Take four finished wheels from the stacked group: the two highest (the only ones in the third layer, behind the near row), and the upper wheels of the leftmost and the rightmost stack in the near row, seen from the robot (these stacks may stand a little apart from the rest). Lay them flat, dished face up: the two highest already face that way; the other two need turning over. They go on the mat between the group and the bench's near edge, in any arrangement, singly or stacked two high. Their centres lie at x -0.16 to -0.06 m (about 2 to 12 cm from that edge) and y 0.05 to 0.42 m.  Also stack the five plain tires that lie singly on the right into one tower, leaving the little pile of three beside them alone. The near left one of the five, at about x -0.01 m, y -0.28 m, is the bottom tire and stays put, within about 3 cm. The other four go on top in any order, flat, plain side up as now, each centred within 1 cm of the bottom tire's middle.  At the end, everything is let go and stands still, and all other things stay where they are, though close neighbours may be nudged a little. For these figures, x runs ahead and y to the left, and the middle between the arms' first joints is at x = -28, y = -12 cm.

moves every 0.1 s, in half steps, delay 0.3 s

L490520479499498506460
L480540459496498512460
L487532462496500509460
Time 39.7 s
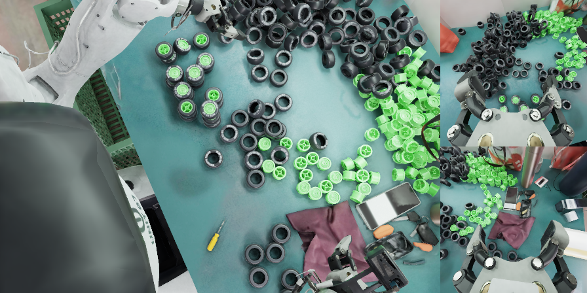C578 R575700232569558543554499416120e470695168 L514692369580557516518503402120e404688315

L487532464497500510476
L480540454497498514488
L478552442495498515500
L487530462497500510500
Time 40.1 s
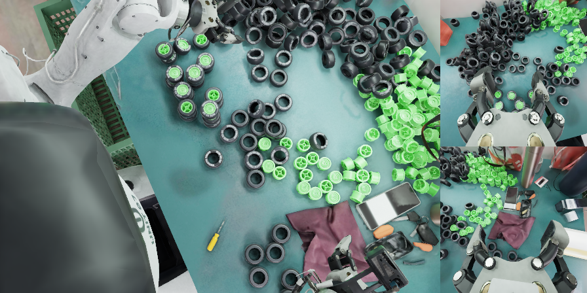C578 R575700232569558543554499416120e470695168 L511698364576562517519503402072e402689311

L487530464497500510500
L481538457496498512500
L477552444495498515500
L485532463497500510500e480494495
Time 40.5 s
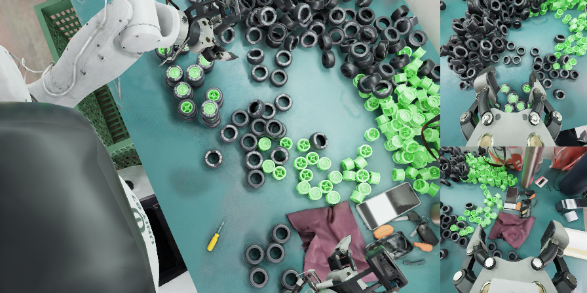C578 R575700232569558543554499416120e470695168 L508705356570569517521503402065e399689306

L487530462496500509500e479494496
L482538455497498514500
L477550444496500516500
L487528462496500507500
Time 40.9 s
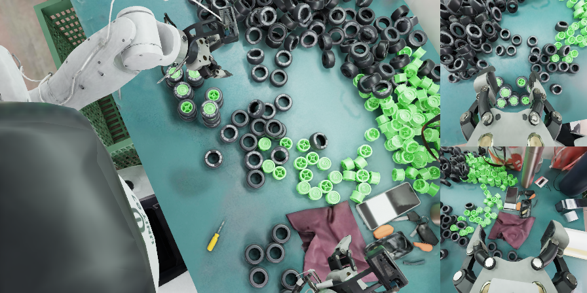C578 R575700232569558543554499416120e470695168 L504712348565575516522502402065e396689303

L487530464496498509500
L484534461496498512500
L483536454496500512500
L487530464497500510500e486494497
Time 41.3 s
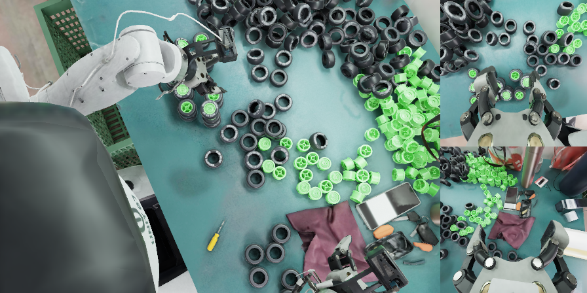C578 R575700232569558543554499416120e470695168 L500720340557580516523502403065e393688299

L490520475497500505500e489496504
L491518482497500505500
L491518482
L493516483497500505500
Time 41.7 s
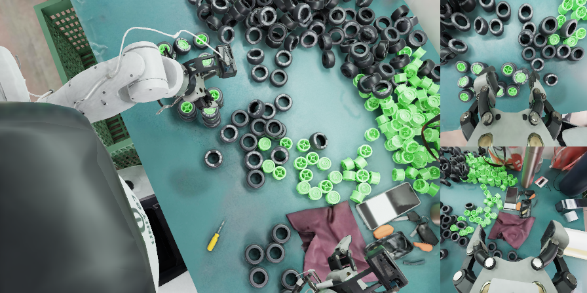C578 R575700232569558543554499416120e470695168 L498726333552584515524502403065e391687297

L494514486
L497510487
L496510487500500504500
L495512488
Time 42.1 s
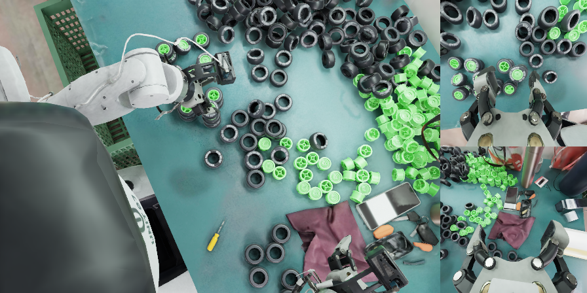C578 R575700232569558543554499416120e470695168 L496729331549586514524502403065e390687296

L497512487e494498508
L497508492e495498511
L496504494
hold
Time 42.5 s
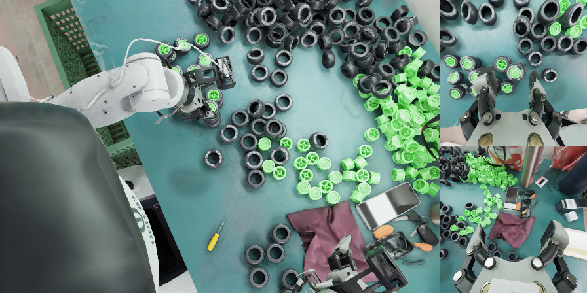C578 R575700232569558543554499416120e470695168 L495731329547587514525502403065e390687296

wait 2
L501520498
L501534498
L497538496
L497528496
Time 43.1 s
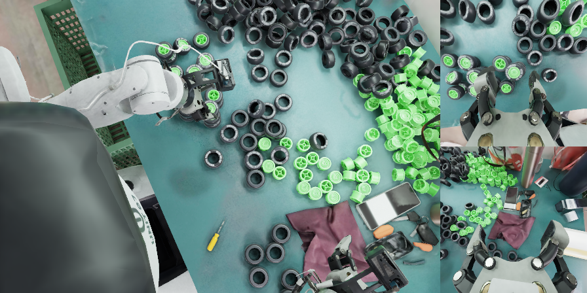C578 R575700232569558543554499416120e470695168 L495732328547587514524502403065e389686297

L499524497
L498520499
L498518499
L501516498
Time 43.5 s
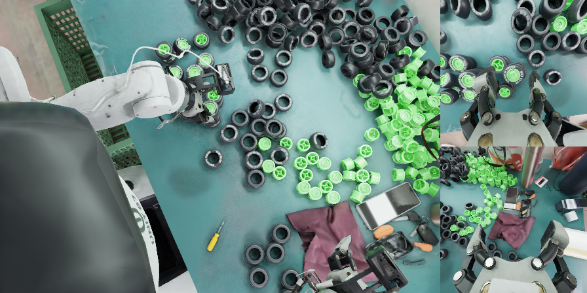C578 R575700232569558543554499416120e470695168 L495738328547587514524502403065e389686296

L501516498
L501516498
L500510500
L500506500499500502460
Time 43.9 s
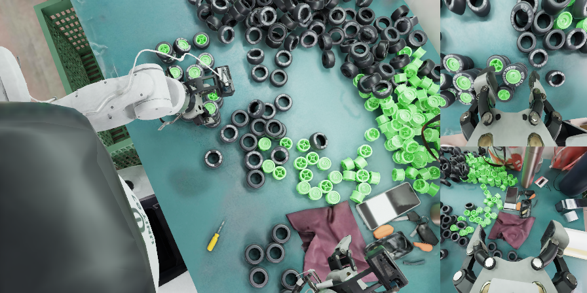C578 R575700232569558543554499416120e470695168 L495741328547587514524502403065e389686296

L500504500499500502460
L503502499500500500460
L501502498500500500460
L501502498500500500460
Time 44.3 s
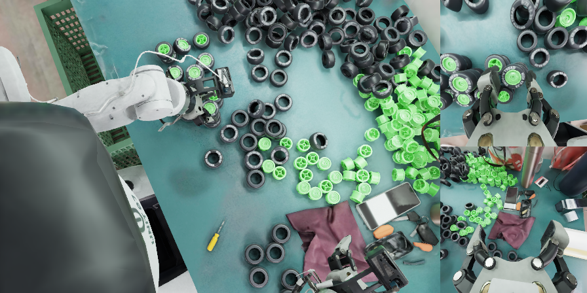C578 R575700232569558543554499416120e470695168 L495743328546588514524502403051e389686296

L501502498500500500460
L484488501
L465472503
L442478509
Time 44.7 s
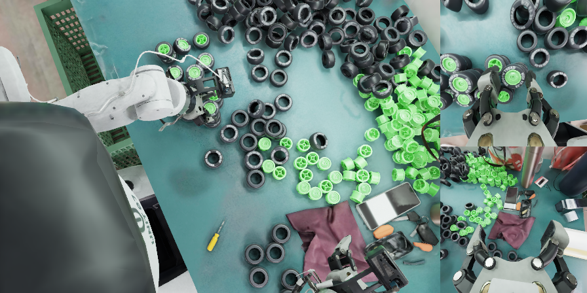C578 R575700232569558543554499416120e470695168 L495743328546588514524502403051e389686296

L430492510
L430500510
L428500509
L426498510
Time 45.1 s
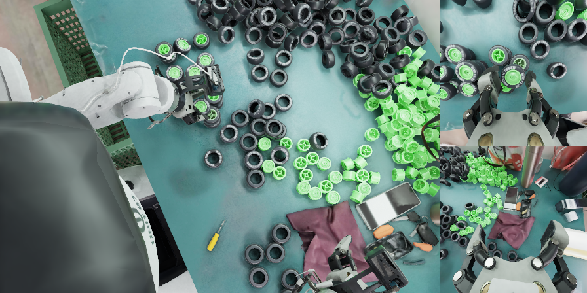C578 R575700232569558543554499416120e470695168 L487739328547587513524502403051e382682295

L428500509
L430504510
L427508508
L429510507
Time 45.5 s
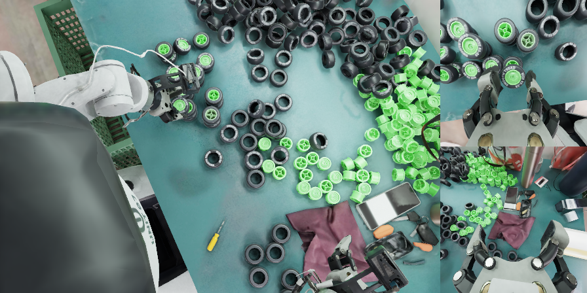C578 R575700232569558543554499416120e470695168 L474739329547587513524502403051e370674292

L443526507
L456538507
L462540505
L469532504
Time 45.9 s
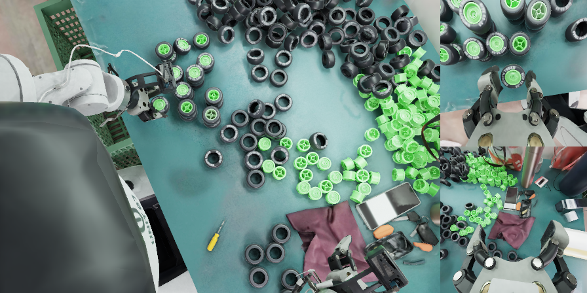C578 R575700232569558543554499416120e470695168 L461741330547587513524502403051e362665289

L480520504
L489518504
L496518504
L496518503
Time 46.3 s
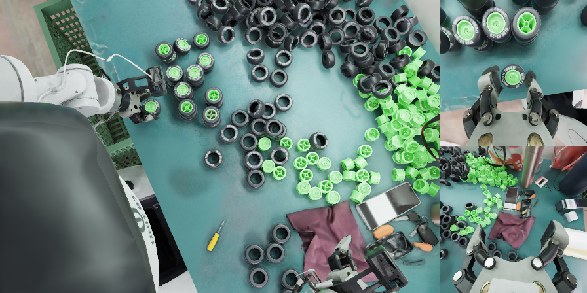C578 R575700232569558543554499416120e470695168 L455747330547587513525502403051e360662288

L499516502
L500516500
L500514500
L500514500
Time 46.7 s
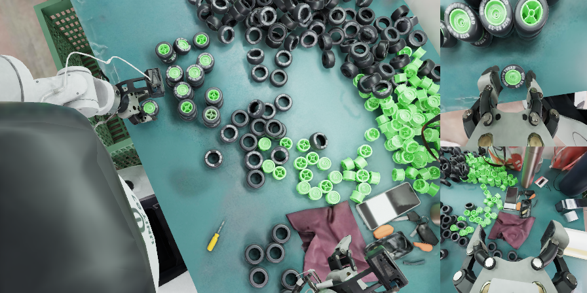C578 R575700232569558543554499416120e470695168 L453751331546588514525502403051e360663288

L500508500
L502504501500500500514
L502502501500500500514
L502502501500500500512
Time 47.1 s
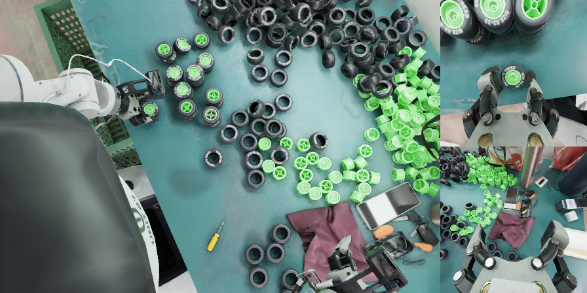C578 R575700232569558543554499416120e470695168 L453754331546588514525502403051e360664289

hold
hold
hold
L504470504
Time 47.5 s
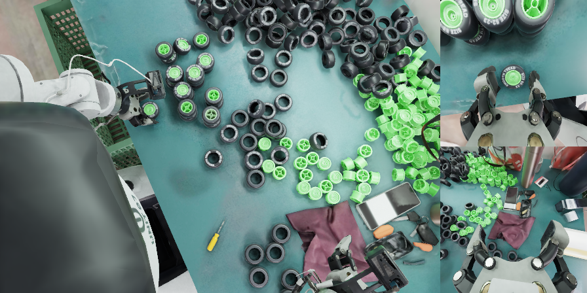C578 R575700232569558543554499416120e470695168 L453754331546588514525502403064e361664289

L508438506
L534420526
L555420541
L568442552
L568466552
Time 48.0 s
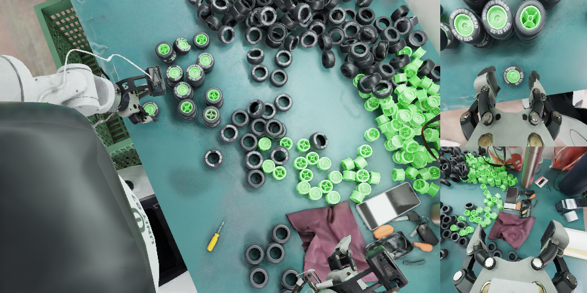C578 R575700232569558543554499416120e470695168 L455747331545588513525501403064e361664289

L564480547
L540486531
L541490529
L544494533
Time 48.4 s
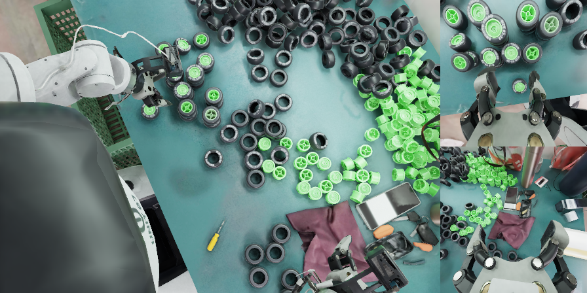C578 R575700232569558543554499416120e470695168 L466738340546588513525502403064e366671297

L550490534
L540492527
L525494517
L520494514
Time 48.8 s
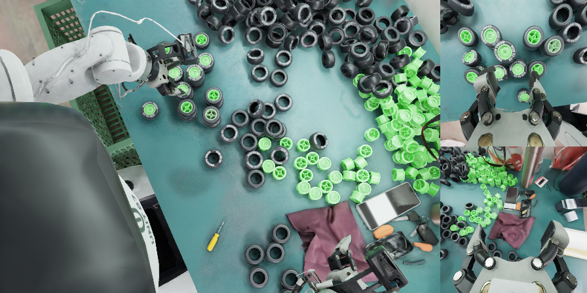C578 R575700232569558543554499416120e470695168 L475736346546588514525502403064e374677303

L520496514
L520496514
L515498510
L512498508
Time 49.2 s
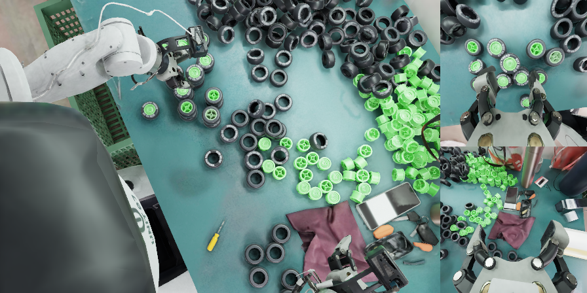C578 R575700232569558543554499416120e470695168 L480735350546588514525502403064e379680307

L512498508
L512498508
L512498508
L508498506
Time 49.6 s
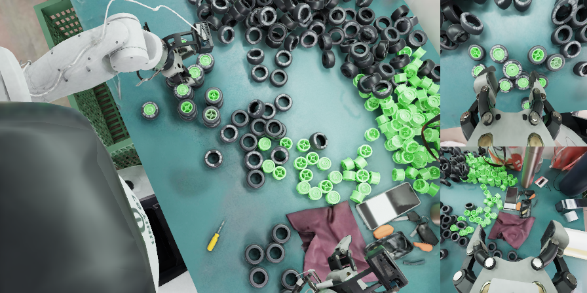C578 R575700232569558543554499416120e470695168 L483734352546588514525502403064e382681309

L504498502
hold
hold
hold
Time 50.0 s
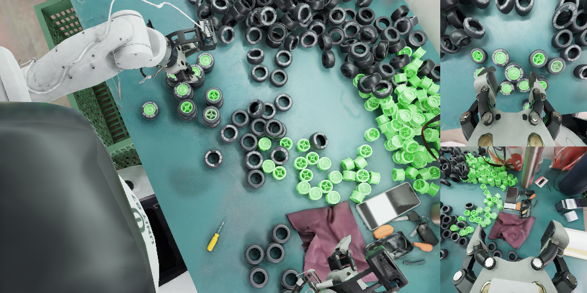C578 R575700232569558543554499416120e470695168 L485734353546588514525502403064e383682311

L500514500
L501526498
L499528497
L499520497
L498518499
L500516500
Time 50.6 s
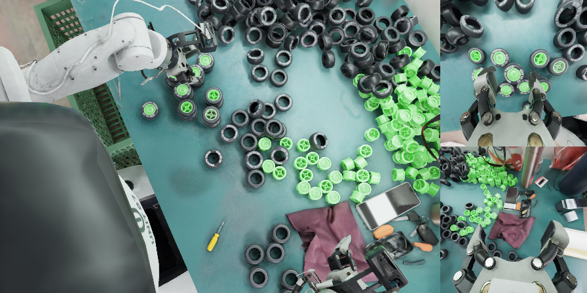C578 R575700232569558543554499416120e470695168 L485737353546588514525502403064e384682311

L499516497
L501514498
L500514500
L500510500500500500460
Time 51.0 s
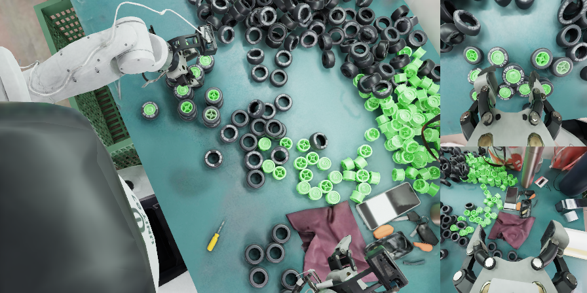C578 R575700232569558543554499416120e470695168 L485740353546588514525502403064e384682310

L500506500500500500460
L502504501500500500460
L500504500500500500460
L500504500500500500460
